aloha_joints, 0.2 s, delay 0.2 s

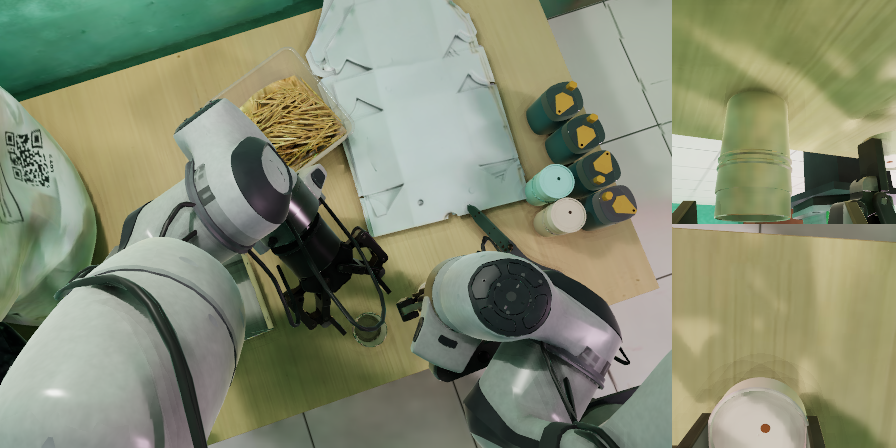R joints 25 4 6 -165 -11 172 -144, 297 -117 34, 4 2 -100, -9 100 1, 51. L joints -29 29 6 -120 -43 101 -22, 304 -7 84, -73 -37 -57, 44 -90 1, 80. Camera 316 32 869, 15 -4 -99, -28 -96 0
[-0.509, 0.510, 0.097, -2.087, -0.748, 1.759, -0.386, 0.91, 0.429, 0.076, 0.111, -2.884, -0.187, 3.008, -2.511, 0.58]

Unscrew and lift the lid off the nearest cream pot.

[-0.600, 0.191, 0.149, -2.180, -0.501, 1.944, -0.599, 0.90, 0.459, 0.155, 0.060, -2.840, -0.270, 3.031, -2.464, 0.12]
